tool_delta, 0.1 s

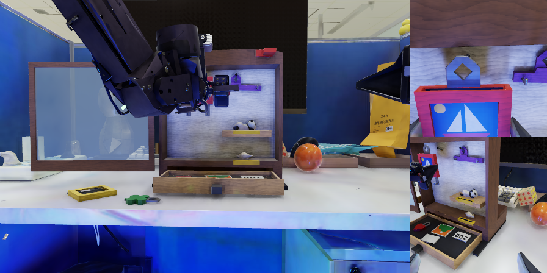R 244 -55 366, -47 -1 88, 88 0 47, 75. L -16 -80 571, 8 -14 99, 100 0 -8, 65. Camera 124, 0 3 100, 100 0 0

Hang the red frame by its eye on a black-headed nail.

R500500500500500500501 L498499513500500500460
